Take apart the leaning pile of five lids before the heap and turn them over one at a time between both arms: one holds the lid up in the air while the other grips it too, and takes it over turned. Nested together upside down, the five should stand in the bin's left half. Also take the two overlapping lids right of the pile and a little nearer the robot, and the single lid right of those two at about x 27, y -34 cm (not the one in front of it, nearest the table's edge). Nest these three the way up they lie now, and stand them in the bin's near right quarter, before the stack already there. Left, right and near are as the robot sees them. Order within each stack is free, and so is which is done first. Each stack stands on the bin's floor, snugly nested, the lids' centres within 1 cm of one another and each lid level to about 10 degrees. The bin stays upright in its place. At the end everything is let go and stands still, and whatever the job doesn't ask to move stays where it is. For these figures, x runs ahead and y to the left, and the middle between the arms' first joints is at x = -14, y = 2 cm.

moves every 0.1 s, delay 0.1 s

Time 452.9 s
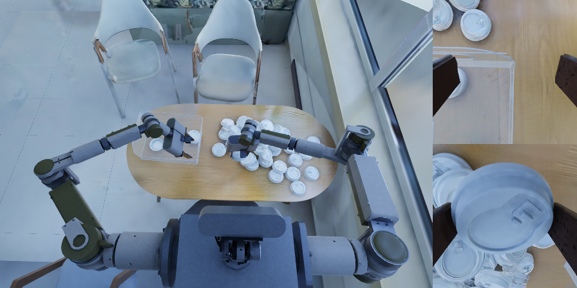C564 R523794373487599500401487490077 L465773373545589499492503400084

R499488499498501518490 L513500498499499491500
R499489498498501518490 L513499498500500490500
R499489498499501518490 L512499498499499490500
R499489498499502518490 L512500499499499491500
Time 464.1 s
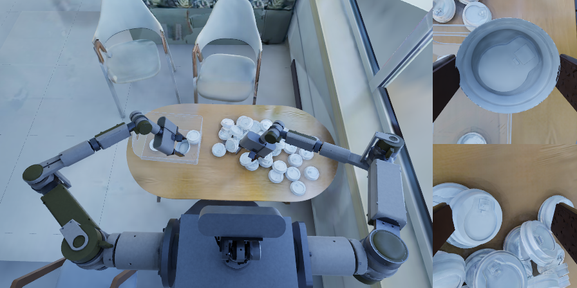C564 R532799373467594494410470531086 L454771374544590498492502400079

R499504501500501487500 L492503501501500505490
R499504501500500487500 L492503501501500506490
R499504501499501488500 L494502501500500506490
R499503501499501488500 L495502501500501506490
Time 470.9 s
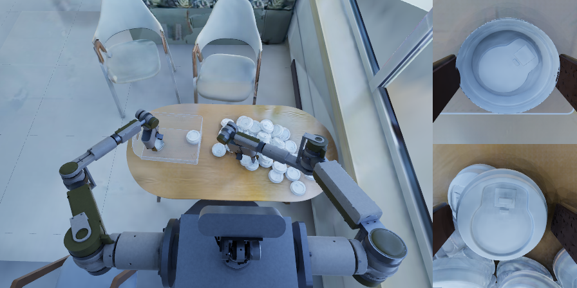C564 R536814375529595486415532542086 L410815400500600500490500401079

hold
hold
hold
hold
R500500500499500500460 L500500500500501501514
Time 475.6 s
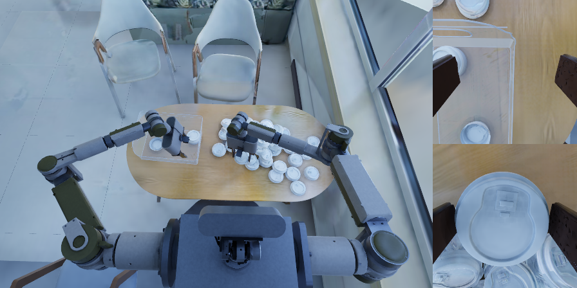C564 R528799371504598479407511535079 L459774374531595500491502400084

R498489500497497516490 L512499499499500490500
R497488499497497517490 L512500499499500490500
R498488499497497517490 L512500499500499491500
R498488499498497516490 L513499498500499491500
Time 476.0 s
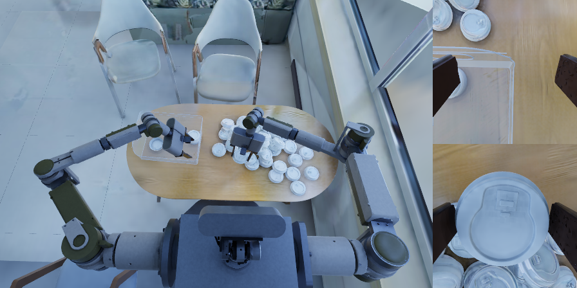C564 R525794370479594474405487529079 L465773373545589499492503400084

R497488499499497516490 L513499497499499491500
R497489500499497517490 L513499498499499490500
R497489499499498517490 L513500498500500490500
R497489499499498517490 L512500498500500491500
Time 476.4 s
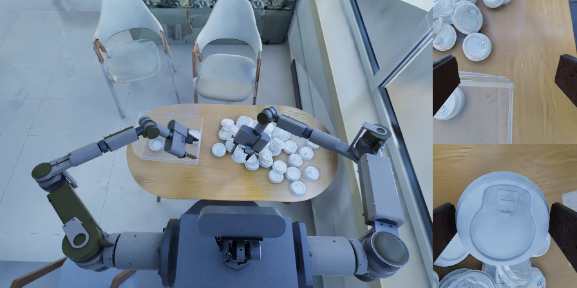C564 R523789369457586472410463525079 L471772372558581499493503400084

R497489499500498517490 L512499498499499491500
R497489498500498517490 L512499498499499490500
R497489498500498517490 L513499498500500490500
R496489499500499517490 L513499498499500491500
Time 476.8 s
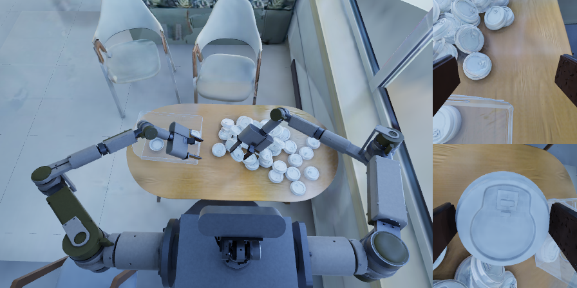C564 R520782368434569470425437520079 L478772371571570498494503400084

R496489498501500517490 L513499498499499491500
R496489498501500517490 L513499499500499490500
R497489498501500517490 L512499498499500490500
R496489499502500517490 L513498498499500491500
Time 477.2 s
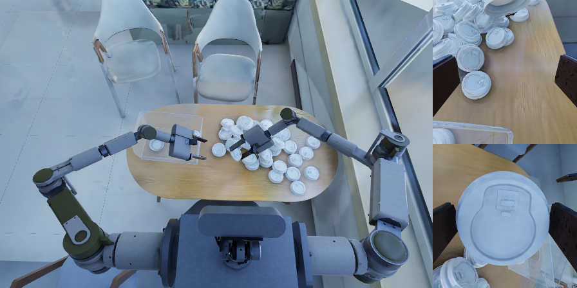C564 R518777367420552470442421517079 L482771370580560498496503400084

R496489499502501517490 L513498499499499491500
R496489498502501517490 L513498498499499490500
R497489498502501517490 L513497498499500490500
R496489499502502517490 L513497498499500491500
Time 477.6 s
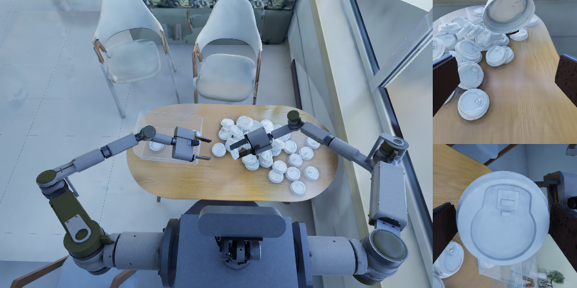C564 R516771367409530473465407513079 L488770370588548498497502400084

R495489498502503517490 L513496499499500492500
R495490498503503517490 L512495499499500492500
R498495499501501509490 L507497499500500495500
R497495499501501509490 L507497499
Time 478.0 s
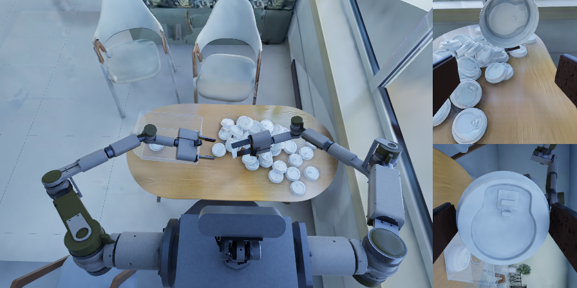C564 R514767366403508477490401510079 L493768369593536498497501400084

R495489499503503515490 L510494499500500498500
R495489498502504517490 L511492498
R495489499503504517490 L510492498
R495490499503505516490 L510491498
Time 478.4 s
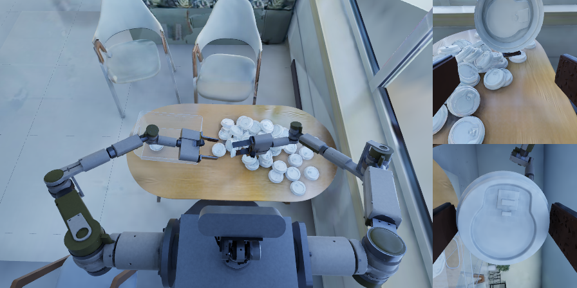C564 R513762366403488481511401505079 L497766368594535498497501400084

R495490500502505515490 L509490499
R495491499502503512490 L508490500
R495492499501503509490 L507491500
R497493499501502505490 L506493499
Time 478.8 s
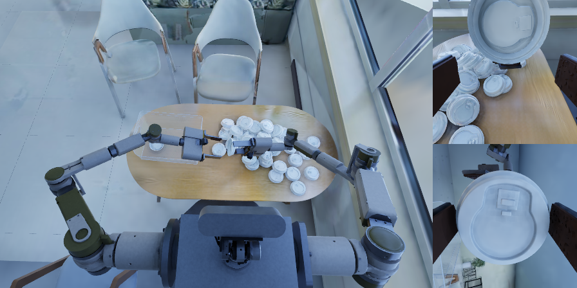C564 R511757366406468486532405499079 L501761368594535498497501400084

R498495500 L504495499
R498497500 L503496500
R499498500 L502497500
hold
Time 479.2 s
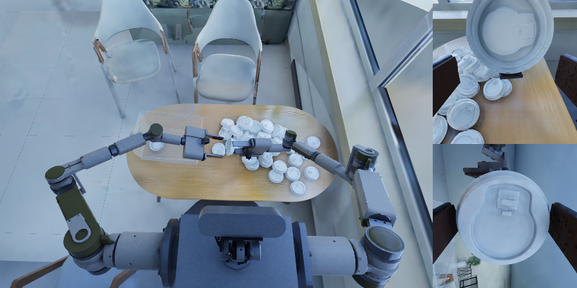C564 R510756366407466487535406499079 L502759368594535497497501400084

hold
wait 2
L505502499
L509505498
L507504497
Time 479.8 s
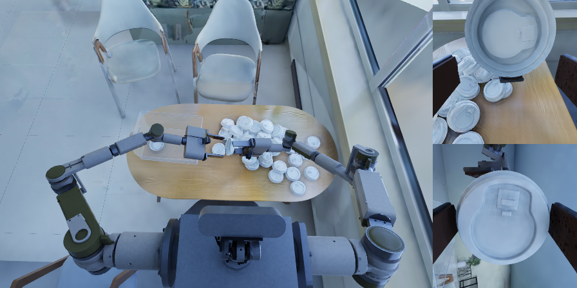C564 R510755366407466487535406498079 L504759368594535498497501400084

L506503498499499500500
L507503499
L508503498
L505501499
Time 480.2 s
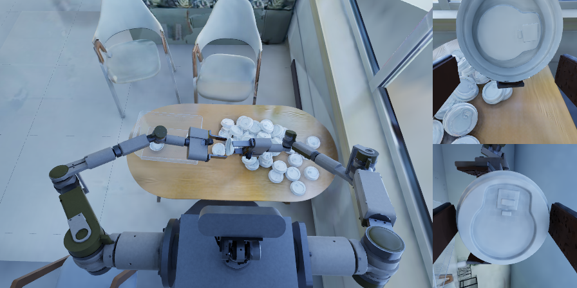C564 R510755366407466487535406498079 L507761367594535498498501400084

L506496499
L508493500
L506491500
L504490500
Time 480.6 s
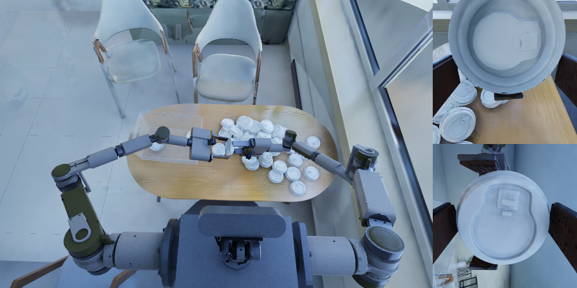C564 R510755366407466487535406498079 L509759367594535498498500400084

L503492500
L502494500
L502496500
L502497500
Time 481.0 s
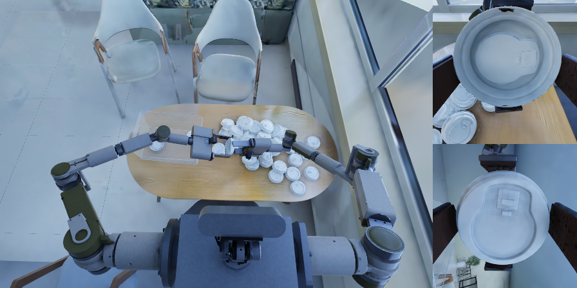C564 R510755366407466487535406498079 L511756367594535498498500400084

hold
hold
hold
hold
L500500500500500500460
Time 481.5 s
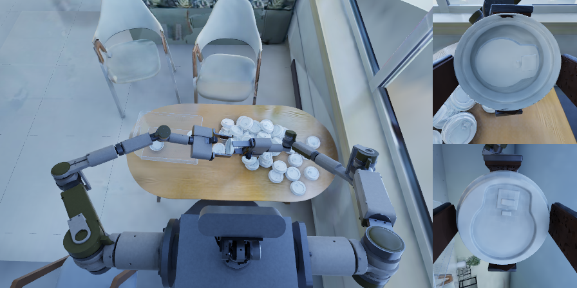C564 R510755366407466487535406498079 L511756367594535498498500400084

L500500500500500500460
L500500500500500500460
L500500500500500500460
L500500500500500500460
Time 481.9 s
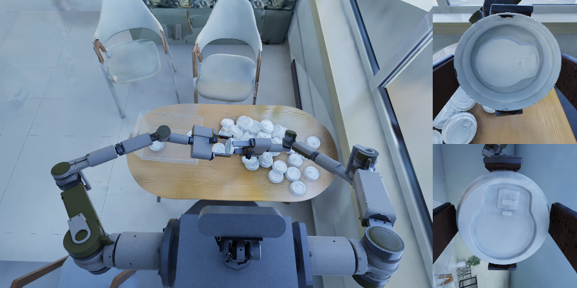C564 R510755366407466487535406498078 L511756367594535498498500400080

hold
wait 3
R500500500500500500514
R500500500500500500507
hold
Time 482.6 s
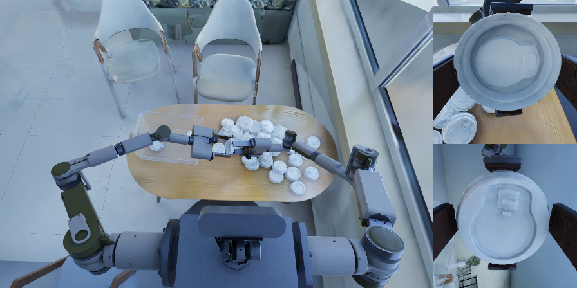C564 R510755366407466487535406498084 L511756367594535498498500400080

hold
hold
hold
R502500500 L494498499
R505501500 L489496500
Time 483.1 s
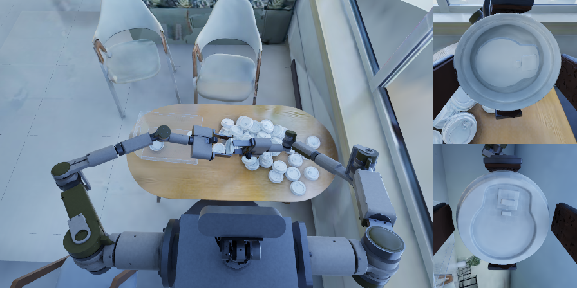C564 R510755366407466487535406498086 L511755367594535498498500400080

R507505501 L487497501
R508508501 L487498501
R507509502 L487500502
R507510502 L486502502
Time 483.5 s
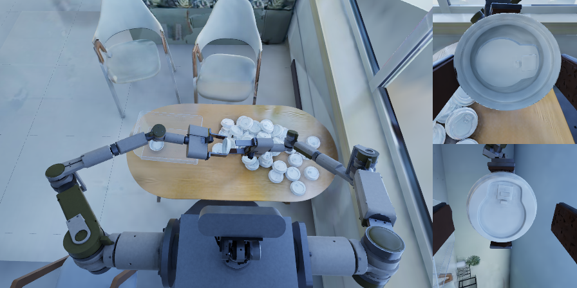C564 R513757367407465487535406498086 L506754367594534498498500400080

R506510502499499498500 L486502502
R505511502498499496500 L487503502500500502490
R505511502498498494500 L487503502500500503490
R506510502498497492500 L487503502500500504490
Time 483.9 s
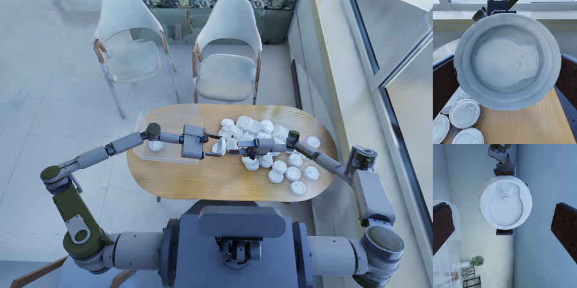C564 R515761367406469486531405501086 L500755368593536498498500400080

R506510503497496490500 L487504502500500505490
R506510503497496488500 L487503501501500505490
R505510503497497488500 L487503502501500505490
R506510503497497488500 L487504502501500506490
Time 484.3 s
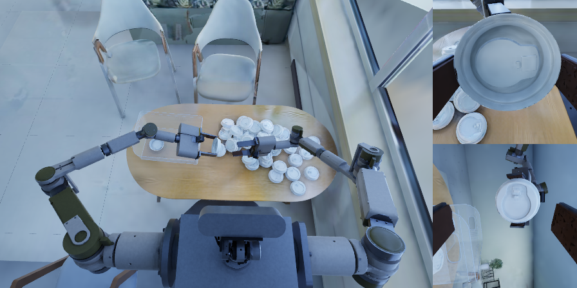C564 R518767368403486482513401508086 L494757368590544498497501400080

R506510503497497488500 L488504502501500506490
R506510503496497488500 L488504502501500506490
R506510503496497488500 L487504502500500506490
R505510503497497488500 L487504501500500506490
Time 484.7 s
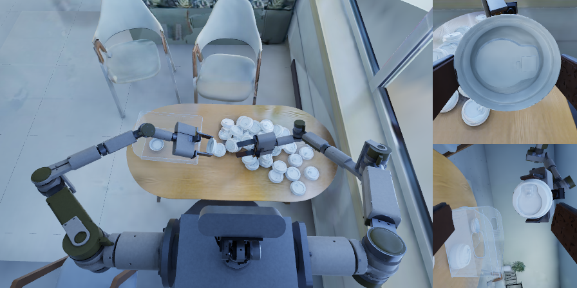C564 R520772369403501478496401515086 L489759369586551498497501400080

R505510503497498487500 L488504502501500505490
R506510503497498487500 L488504502501501505490
R506510502497499488500 L487504502500500506490
R505510503497499488500 L487504502500500506490
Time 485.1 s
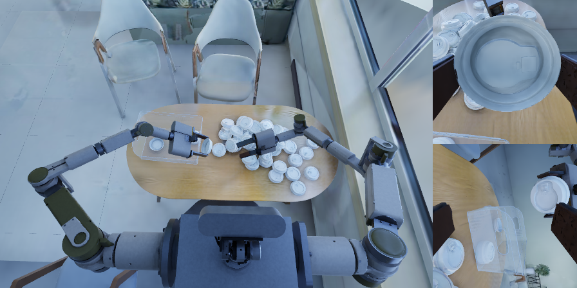C564 R523777370405518474476405520086 L484761370581558498497502400080

R505510502497499487500 L488504502501501506490
R505510503497499487500 L488504502501500506490
R506510503497499488500 L488504502500500506490
R505510503497500488500 L487504502500500506490
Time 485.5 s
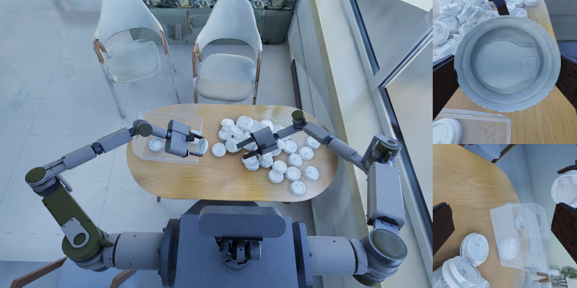C564 R525781371411535471458413525086 L478763370575566498496502400080

R506510503498500487500 L488504502501500505490
R505510502498500487500 L488504502501500505490
R505510503498501487500 L487504502500500506490
R505510503498501487500 L487504502500501506490
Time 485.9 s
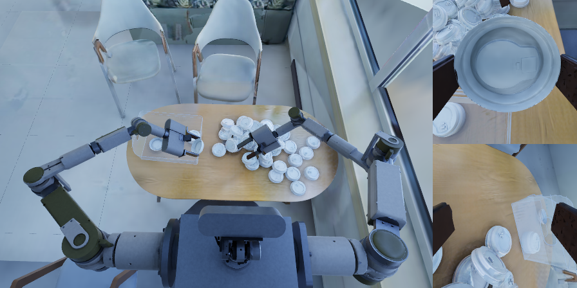C564 R528786373419551470442425530086 L473765371569572499496502400080

R505510503498501488500 L488504501500501506490
R504510502498501488500 L488504502500500506490
R504511502498501487500 L488504502501500505490
R505511503499501487500 L488504502501500505490
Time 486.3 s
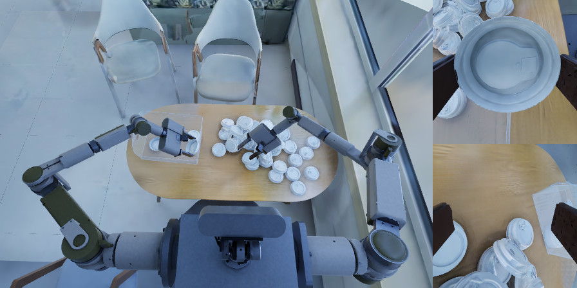C564 R531792374431566469427441535086 L466767372562579499494502400080

R504510503499502487500 L488504501500500506490
R504510502499502487500 L488504501500500506490
R504510502499502488500 L488504502500501506490
R503509502499502488500 L488504502500501506490
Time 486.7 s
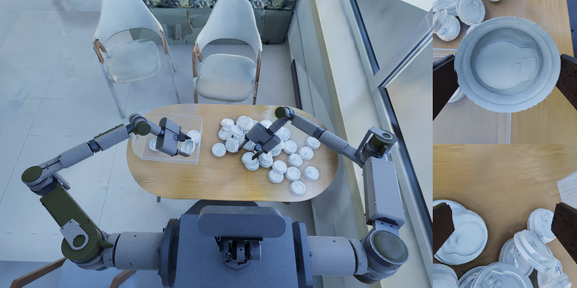C564 R533796375443576469419455538086 L461769373555584499494502400080

R503509502500503487500 L488504502501500506490
R503508502500503487500 L488504502501500505490
R503507502500502488500 L489503502500500505490
R500506501501502488500 L490503501500500506490
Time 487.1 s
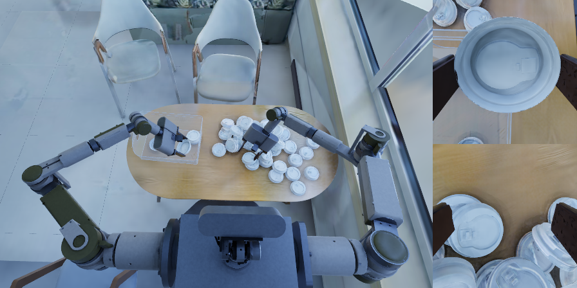C564 R535800375458586470414472543086 L456771373547588499493502400080

R501507501501503487500 L492503501500501506490
R501506501501504488500 L493503501500501506490
R500505501501504488500 L493502502500500506490
R501505501501503488500 L493502501500500505490
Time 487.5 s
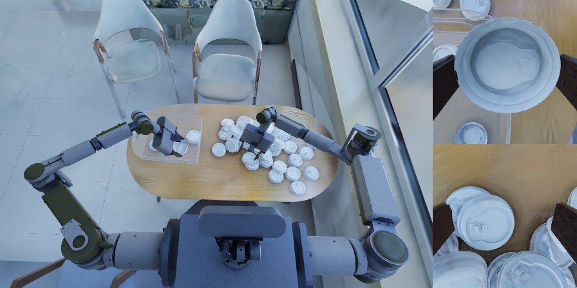C564 R536803376476593473413492548086 L451772374538593499492501400080

R499504500501503488500 L494502501501501505490
R500504500502503488500 L495502501501501506490
R500504500503503488500 L496502501500500506490
R500504500502504488500 L496501501500500506490
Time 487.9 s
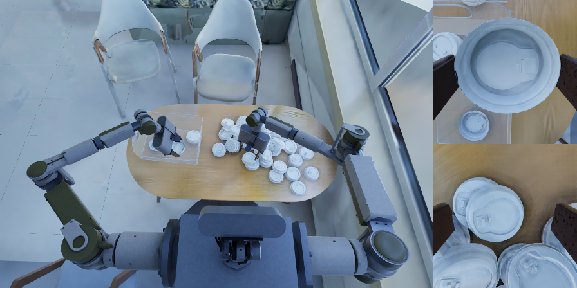C564 R537804377491597476415505552086 L449773374530595499492502400080

R499504500502504488500 L496501500500501506490
R499503500503503488500 L497501500500501505490
R499503499503503489500 L497501501500500505490
R499503500503503489500 L497501501500500506490
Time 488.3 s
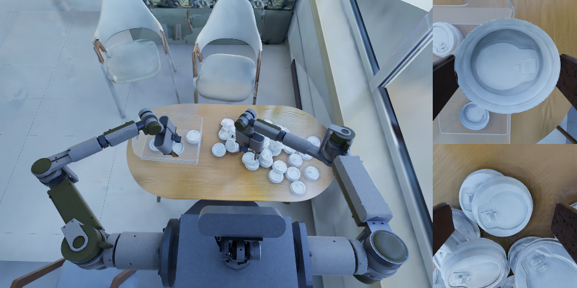C564 R538806378508598480421519558086 L447774374522598499491501400080

R499503500503503491500 L498501501500501506490
R498503499502502494500 L498501501500501506490
R499502499501501496500 L498501500500500505490
R499502500 L498501500500501505490
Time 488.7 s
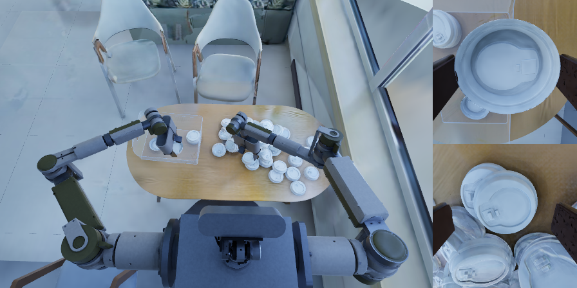C564 R538807378520596482426526562086 L445774375512599499490500400080

R500502500 L498500500500501506490
R500502500 L499500501500500506490
R500502500 L499501501500500505490
R501502500 L499501500500501504490
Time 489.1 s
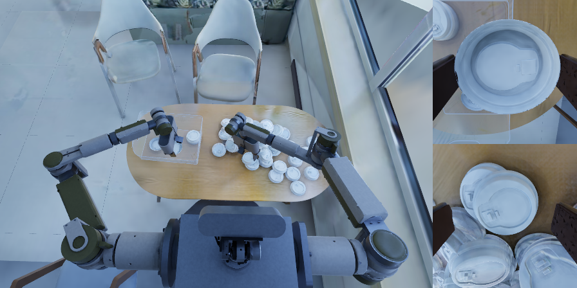C564 R538807378520596482427527562086 L444774375504600499490500401080

R501502501 L499501500
R500502500 L498501500500500501490
R500502500 L498500500
R500503500 L498501500
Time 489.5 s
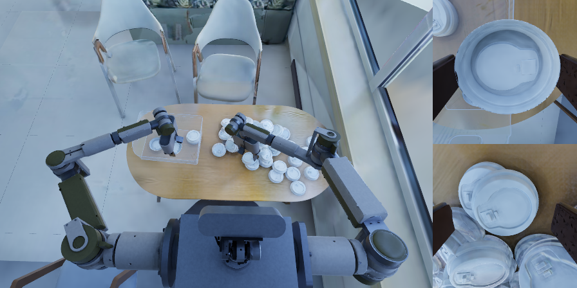C564 R538808378520596482427527562086 L444774375501600500489500401080

R500503500 L498501500
L498501500
hold
hold
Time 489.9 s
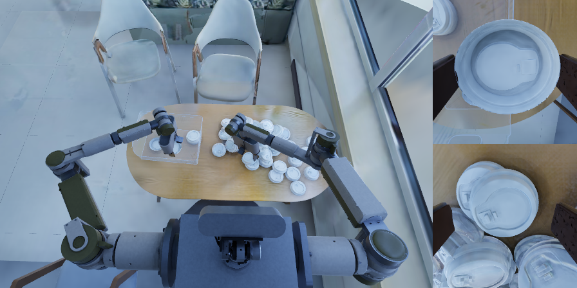C564 R538809378520596482427527562086 L443774375501600499489500401080

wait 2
L497504505
L490515516
L480529528500499499490
L467541536
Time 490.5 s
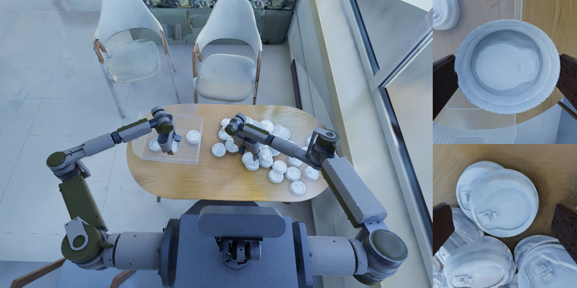C564 R538809378520596482427527562086 L440779381501600500489500401080

L456548538
L448552533
L446548525500500501490
L453539516500500502490
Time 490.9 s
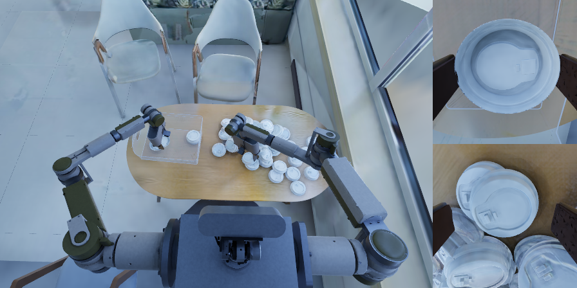C564 R538809378520596482427527562086 L418802398501600500488500401080

L470524508
L489509502
L498501500
hold
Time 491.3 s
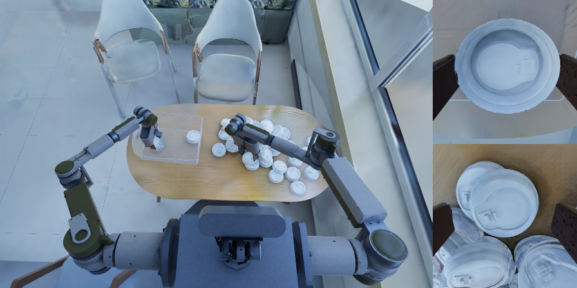C564 R538809378520596482427527562086 L410808400500600500489500401080

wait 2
R501503500 L500502500
R502506500501500500500 L500504500
R502507499 L500504500
R502506499 L500503500
